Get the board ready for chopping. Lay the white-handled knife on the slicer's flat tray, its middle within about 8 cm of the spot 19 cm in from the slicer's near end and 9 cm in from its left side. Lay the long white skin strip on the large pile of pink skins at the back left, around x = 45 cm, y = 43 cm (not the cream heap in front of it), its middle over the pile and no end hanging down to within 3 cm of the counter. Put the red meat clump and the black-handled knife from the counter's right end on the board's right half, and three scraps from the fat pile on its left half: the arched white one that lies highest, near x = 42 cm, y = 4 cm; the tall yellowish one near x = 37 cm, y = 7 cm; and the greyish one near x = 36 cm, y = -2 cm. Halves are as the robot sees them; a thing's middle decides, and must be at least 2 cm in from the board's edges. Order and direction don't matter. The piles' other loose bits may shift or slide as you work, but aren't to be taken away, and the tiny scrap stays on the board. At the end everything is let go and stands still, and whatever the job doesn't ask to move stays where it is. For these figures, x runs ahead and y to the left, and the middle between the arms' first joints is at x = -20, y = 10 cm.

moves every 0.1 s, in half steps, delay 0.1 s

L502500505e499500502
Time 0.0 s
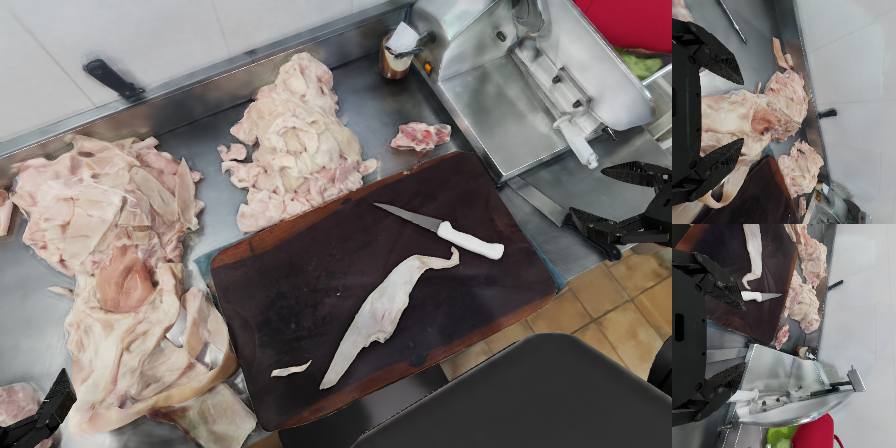C569 R604659324443559558570497571095e620638208 L393662253495560580600502504095e459645157

L510500522502504501500e496502505
L524498547504508502500e492502510
L538498570506512502500e487502516
L553498590507516503500e485504520
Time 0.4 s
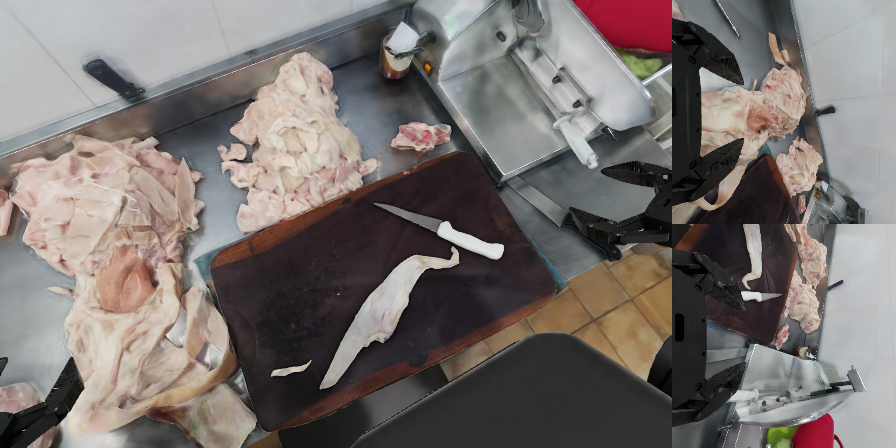C569 R604659324443559558570497571095e620638208 L395662259497559581600502501095e458645158

L571496604509518504500e483504525
L589496613509520504500e479504528
L608496619509524504500e476502531
L625494620510526502500e475502533
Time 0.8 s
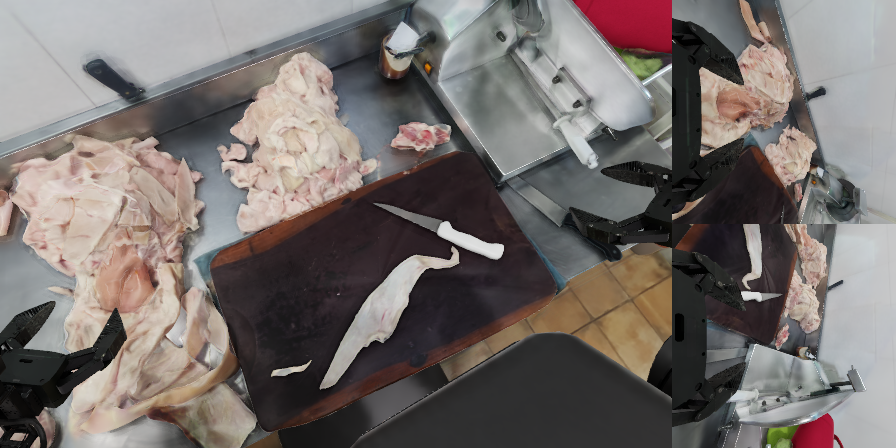C569 R604659324443559558570497571095e620638208 L410662280506554584599505490095e455646163

L643496614510526502500e476502536
L656498603510526502500e477500534
L672504587507526499500e475498533
L679510569504526500500e475496533
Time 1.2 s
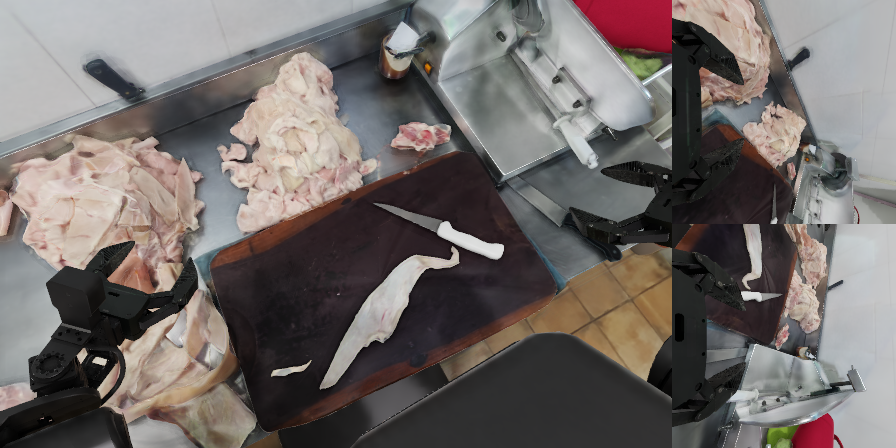C569 R604659324443559558570497571095e620638208 L438662302519548586596507474095e450646169

L685516550503526499500e475496533
L686522528501524498500e477494529
L680528506498522499500e478494527
L671536485496522498500e479492524
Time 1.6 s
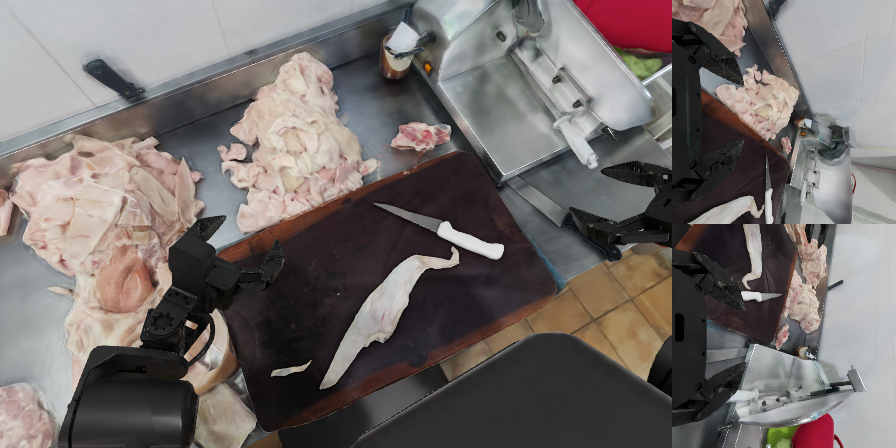C569 R604659324443559558570497571095e620638208 L474666311532547582592507460095e445645175

L659542467494520500500e478490521
L644550452491518501500e479490519
L630550440490518502500e480490516
L610552429488514502500e481490514
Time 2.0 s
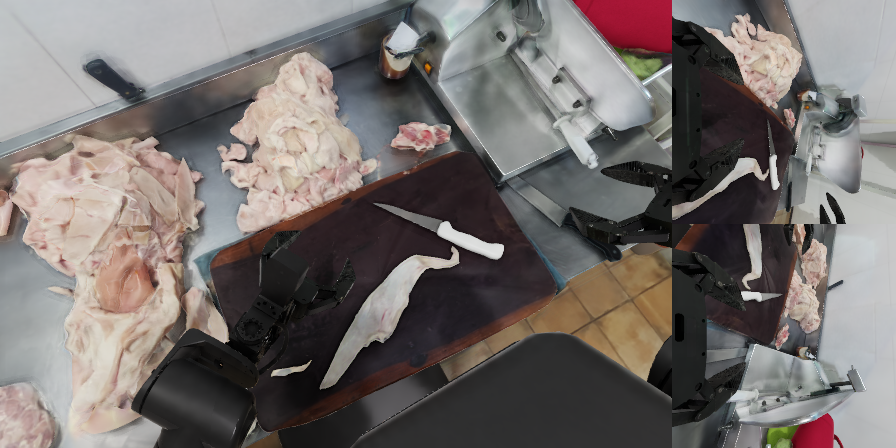C569 R604659324443559558570497571095e620638208 L502674305541550577587505451095e442644179

L595552425488512502500e483490510
L578550424490510504500e484490508
L561544428490510504500e486490507
L547538435490508504500e487492505
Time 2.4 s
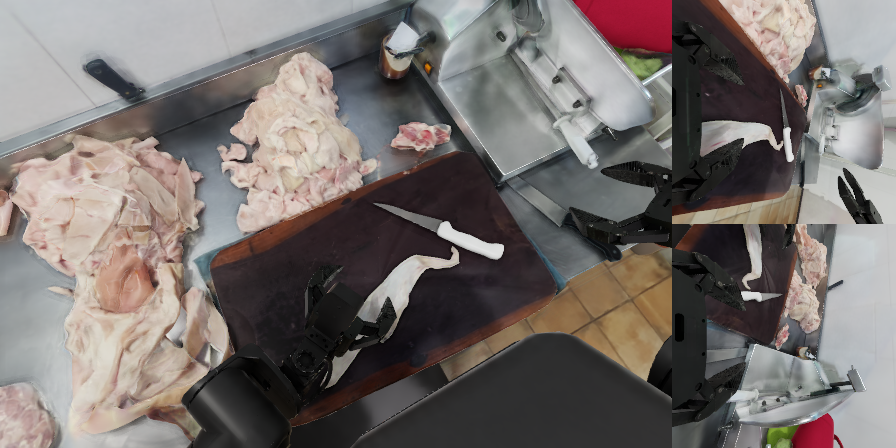C569 R604659324443559558570497571095e620638208 L522686289545557568582502443095e438642181

L533530447492504503500e490494504
L524522458493504501500e492494503
L513512475e495496502
L503504493e497498501
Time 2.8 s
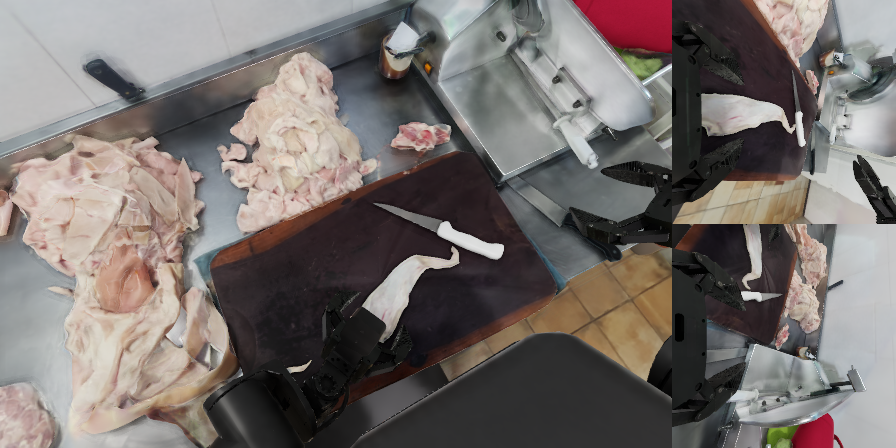C569 R604659324443559558570497571095e620638208 L528691279546562563581500441095e436640182

hold
hold
hold
hold
L499504502501500503485
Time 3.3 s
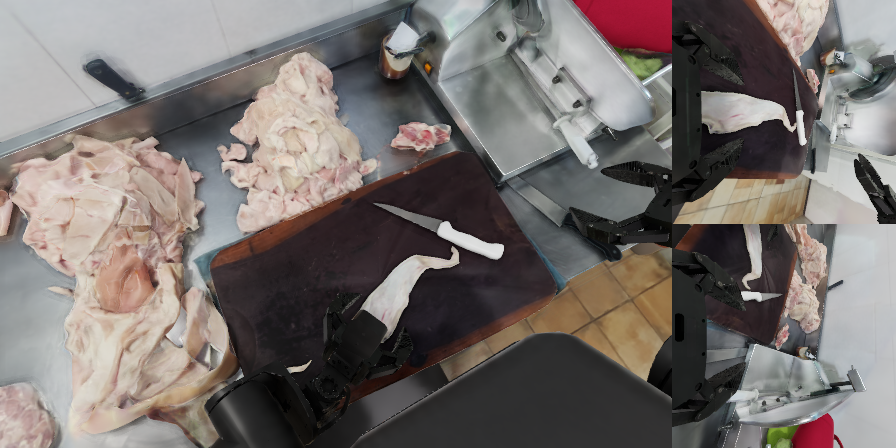C569 R604659324443559558570497571095e620638208 L528692278547562563581500441095e436640182

L501508503501500503485
L501510503499500502487
L501510503500500500494
L501506503
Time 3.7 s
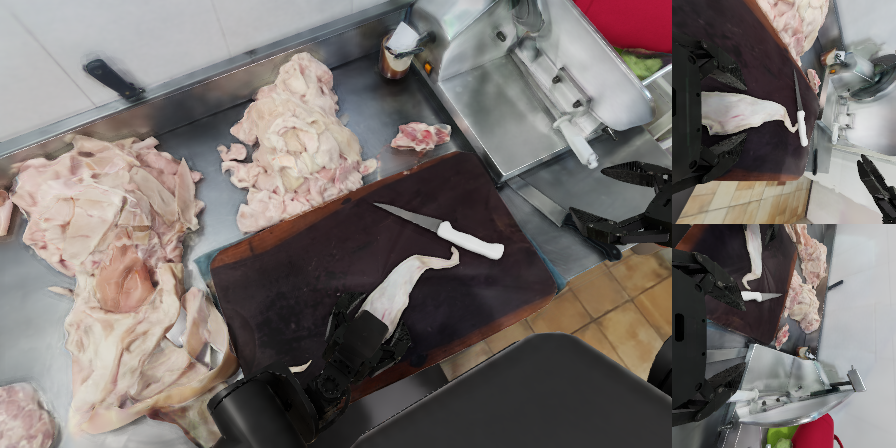C569 R604659324443559558570497571095e620638208 L528693279546562563581501441081e437641182

L502508501
L500510500
L501510498
L501512498
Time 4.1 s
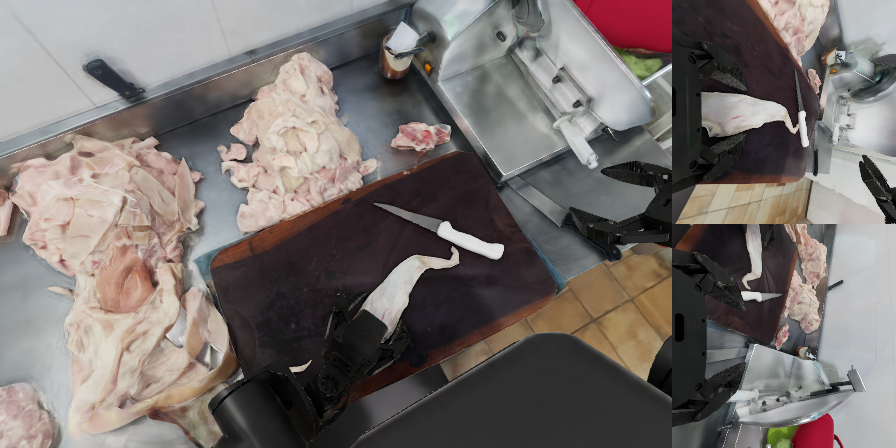C569 R604659324443559558570497571095e620638208 L528694279546562564581501441080e437641182

L501514498
L502514496
L502512496
L502514496
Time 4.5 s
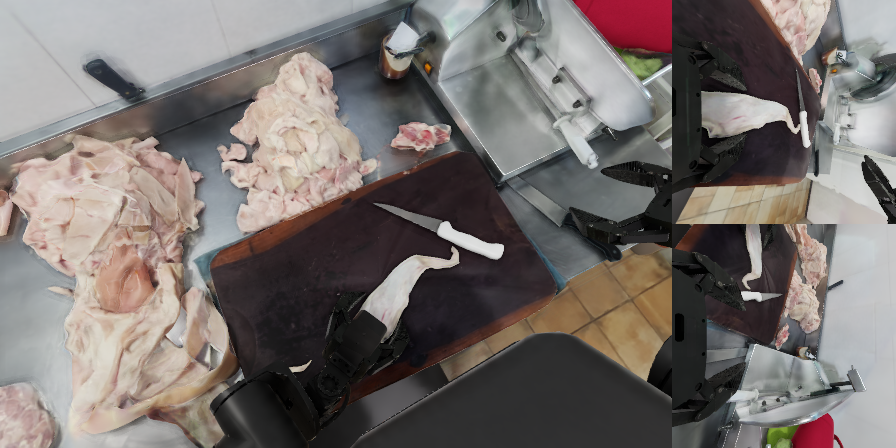C569 R604659324443559558570497571095e620638208 L528696280546562564581501441080e437641182

L500518496
L500500500500500500500
L500500500
hold
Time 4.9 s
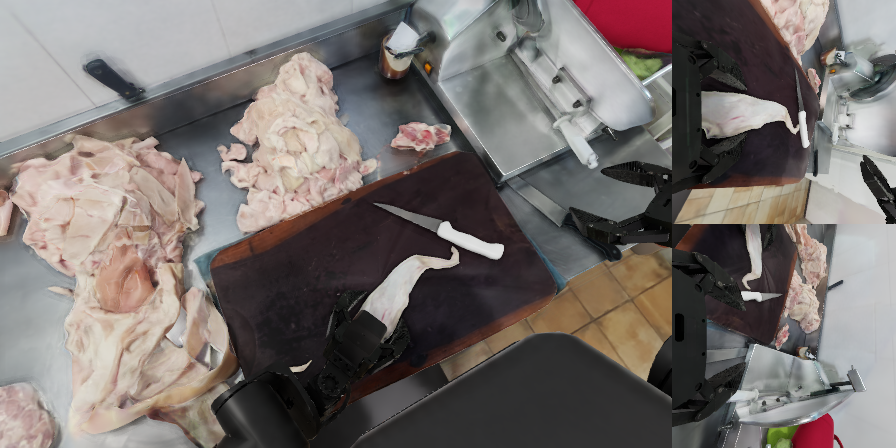C569 R604659324443559558570497571095e620638208 L529696280546561564580501441081e437641182

hold
hold
hold
L499502502500500500460
L499500502500500500460
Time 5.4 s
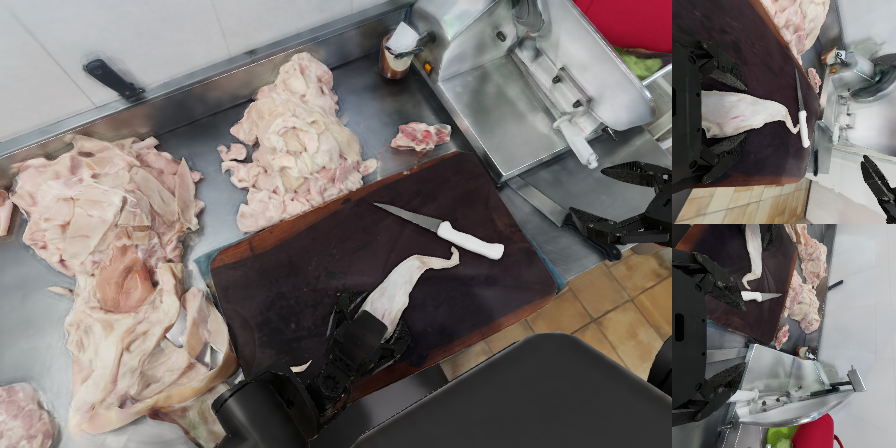C569 R604659324443559558570497571095e620638208 L529696280547561564580501441079e437641182

L496504500500500500460
L494506498499500502460
L494506498499500502460
L496506498499500502460
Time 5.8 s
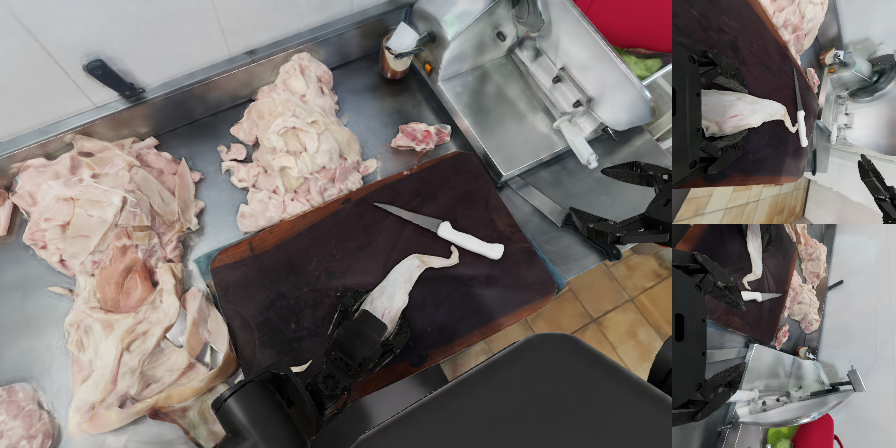C569 R604659324443559558570497571095e620638208 L529695281547560564580501440071e437641182

L494494498499498502490
L492484499
L486458503500490500490
L480436507501486498490
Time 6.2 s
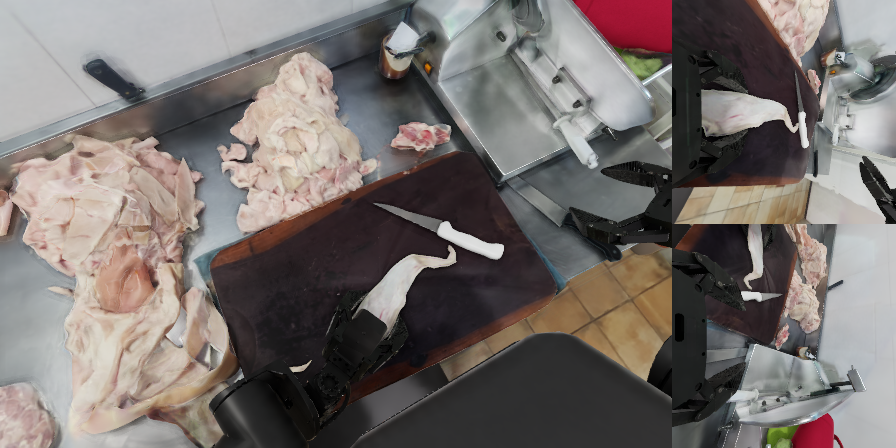C569 R604659324443559558570497571095e620638208 L527694280544562565582502442071e437641182

L469418511503480497490
L454412516503474499490
L450412516502472496490
L444412520503472497490
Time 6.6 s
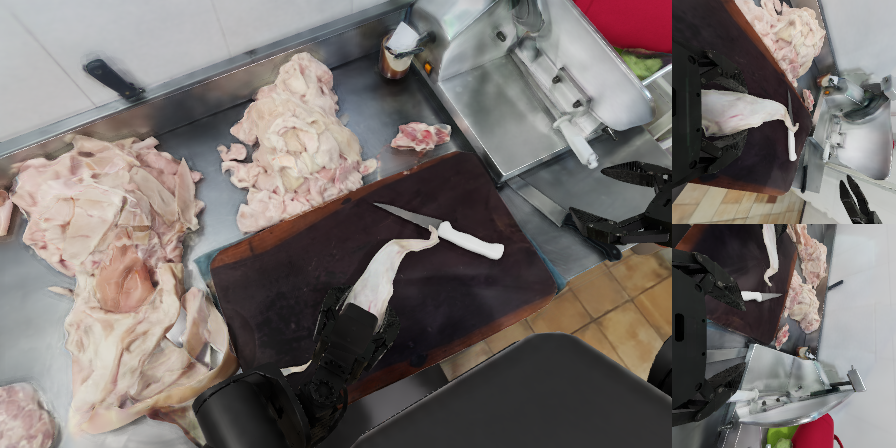C569 R604659324443559558570497571095e620638208 L519679282534562571590501456071e438642180

L447430519503474499490
L455442518503478499490
L478468510503488497490
L495484507e496498498
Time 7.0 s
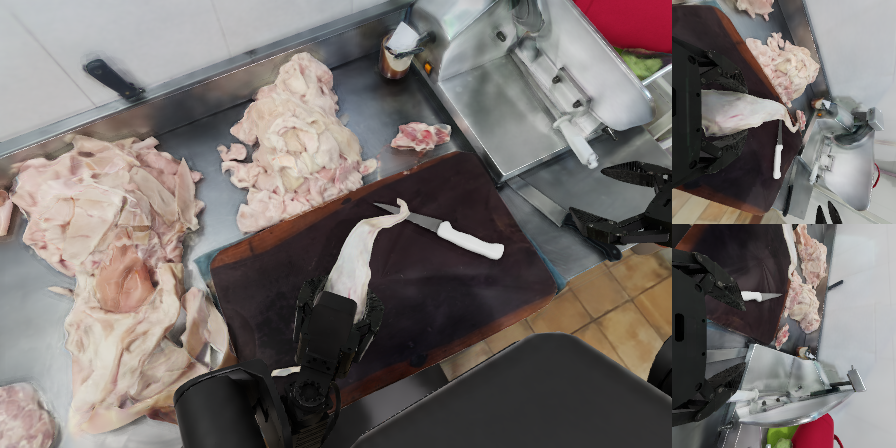C569 R604659324443559558570497571095e620638208 L509667285522562576596502471071e442644180

L503498497
L503496497
L502496501
L504496502
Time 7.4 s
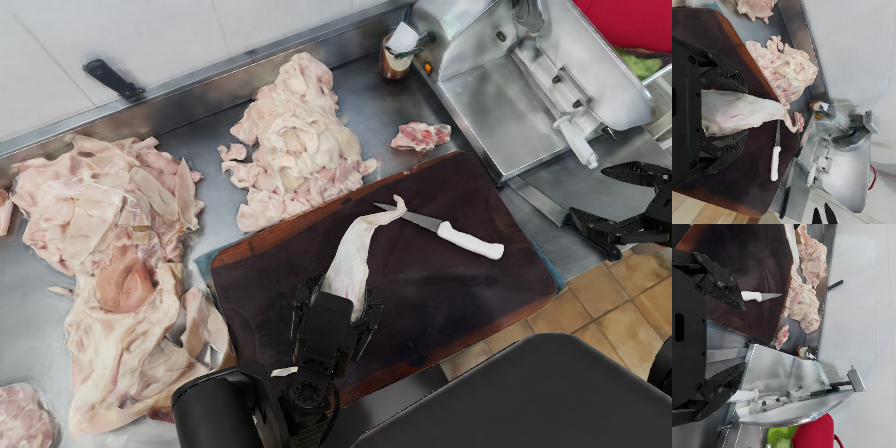C569 R604659324443559558570497571095e620638208 L509667285521561576596501472071e442644180

L502496501
hold
hold
hold
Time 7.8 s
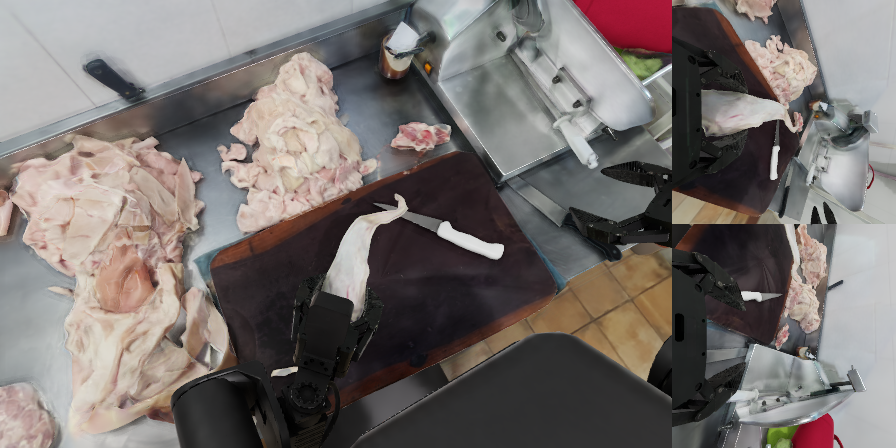C569 R604659324443559558570497571095e620638208 L509666285521561577596501472071e442644180

hold
L498500504e500500504
L487502516e499500508
L473506534502496501490e498500510
L453508554505492504490e496500514
L441510568505492504490e495500517
L423508580507492503490e494498519
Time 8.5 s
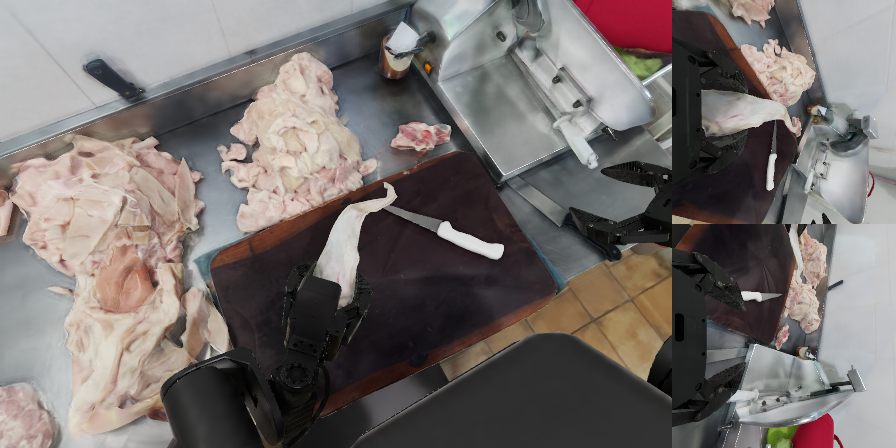C569 R604659324443559558570497571095e620638208 L503668293520559578597502474071e441644182

L405504590507490503490e493496521
L391502593507488505490e492496525
L376494598508488506490e492496529
L366492596509488504490e491494527
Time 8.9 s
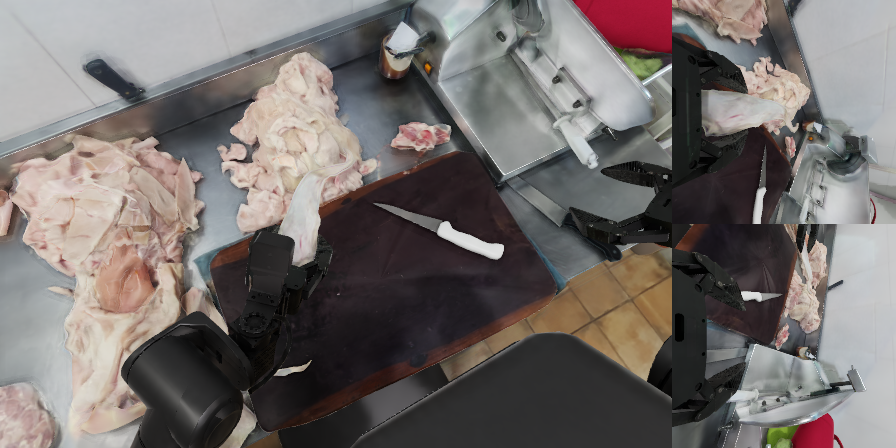C569 R604659324443559558570497571095e620638208 L485669311514556582598506480071e440643187

L354488588508488506490e490492528
L345486580508490506490e490492528
L338480571507490505490e489490530
L335482556504490506490e490490533
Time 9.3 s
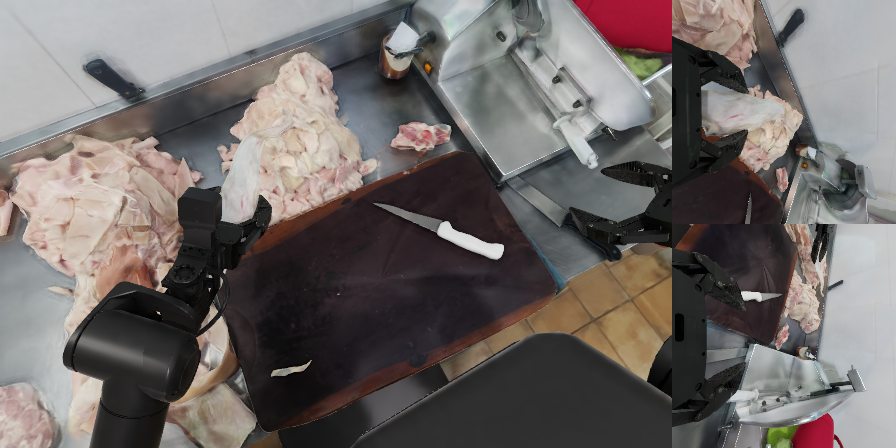C569 R604659324443559558570497571095e620638208 L457666328507551586598510485071e438641192

L338478545503490503490e490488533
L342482529501492503490e489488530
L348486516499494502490e489488530
L358492503496494498490e491486531
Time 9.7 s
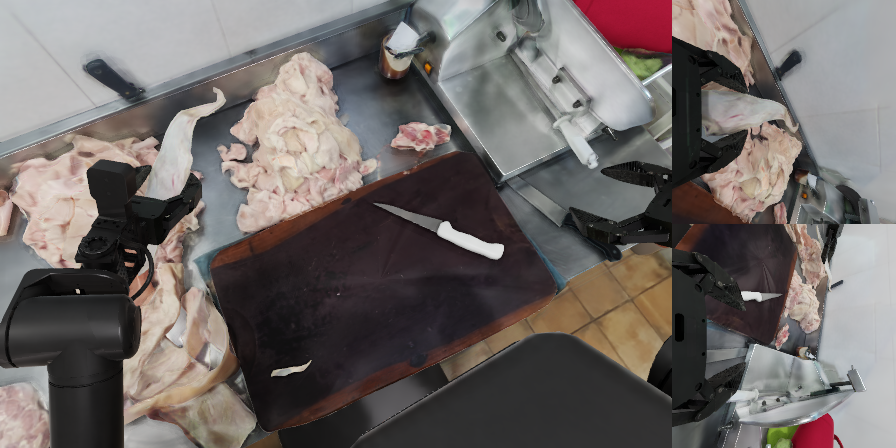C569 R604659324443559558570497571095e620638208 L425663336503551586598514489071e436639198

L370496493495494496490e492486529
L383498483493496495490e491486527
L400504475492496494490e492486525
L414506472492496492490e493488521
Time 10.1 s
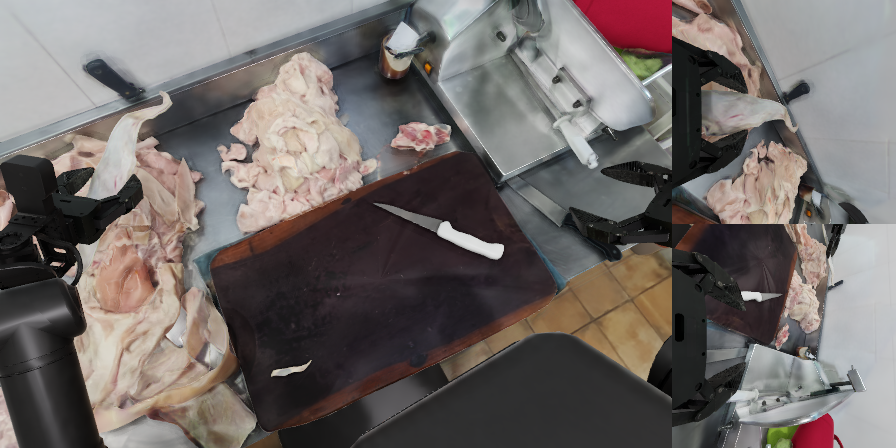C569 R604659324443559558570497571095e620638208 L401664333502555584599511490071e434637204

L432510471493500491490e494490519
L444510472493500491490e495490517
L456510475492498492490e496492516
L468508478494500493490e497494512
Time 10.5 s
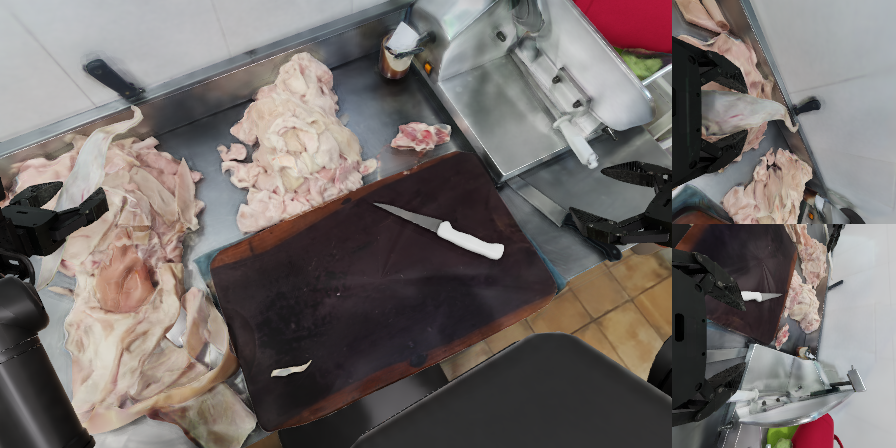C569 R604659324443559558570497571095e620638208 L389666327506560580599505489071e433634207

L479506483496500494490e499496508
L487504490e498498504
L494502498e499500502
hold
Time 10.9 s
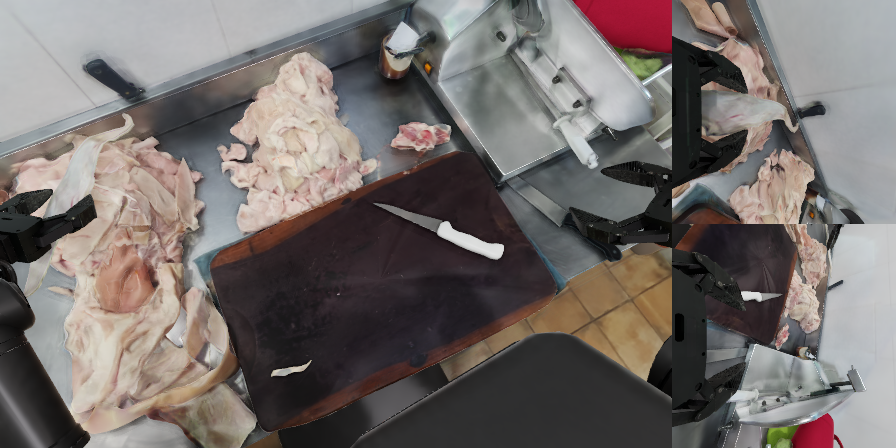C569 R604659324443559558570497571095e620638208 L385667324508561579599502489071e432633209

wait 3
L500504500
L500508500
L500512500
L499514497
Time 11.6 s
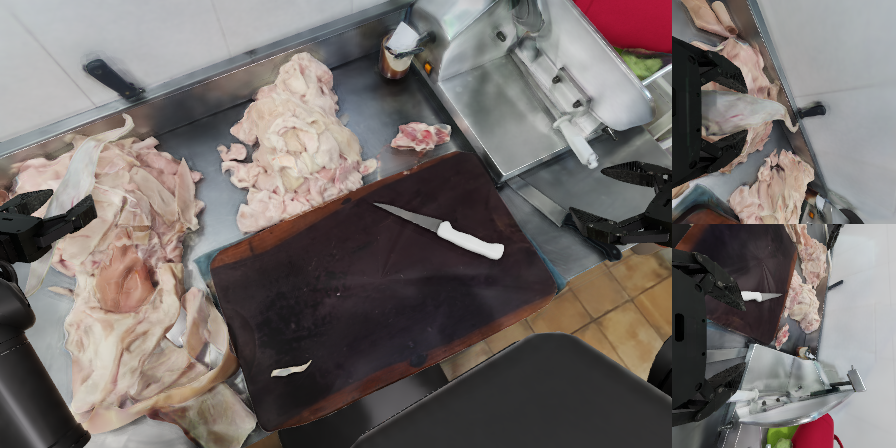C569 R604659324443559558570497571095e620638208 L385667325508561579599502489071e432634209

L500516496501500498490
L499516497
L499518497
L501516498
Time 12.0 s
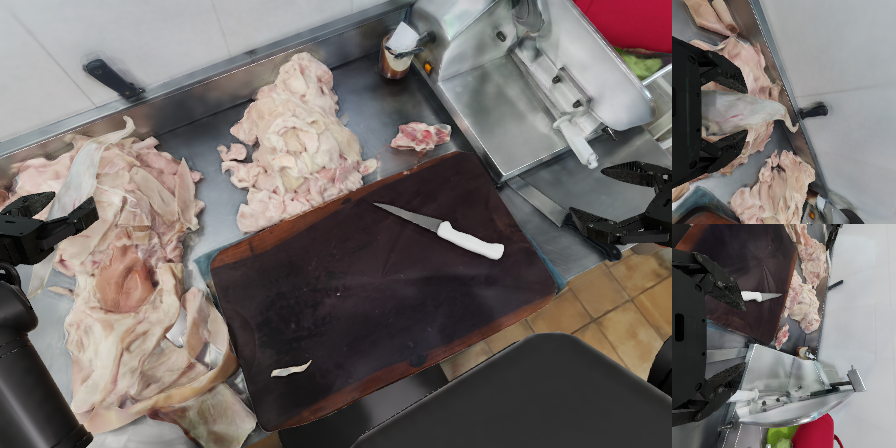C569 R604659324443559558570497571095e620638208 L385669324508561579599501489071e433634209

L502516496
L502516496
L502516496
L503514497
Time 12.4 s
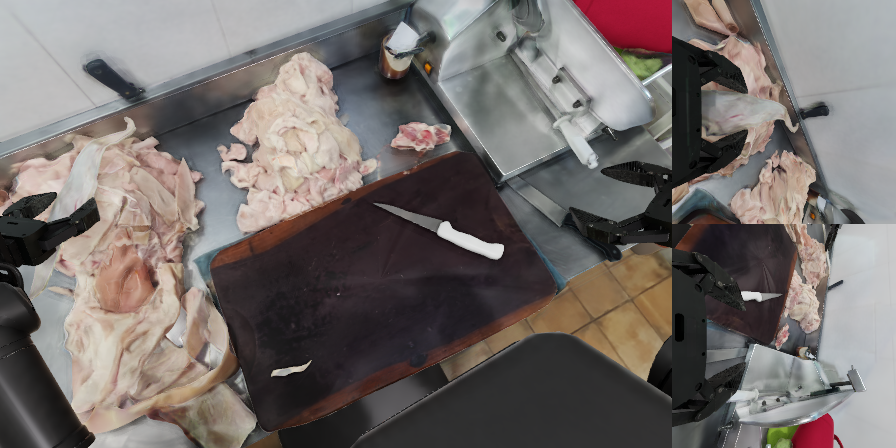C569 R604659324443559558570497571095e620638208 L384670325508560580599502489071e433634209

L500500500500500500490
hold
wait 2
L500502500500500500525
L500502500500500500525
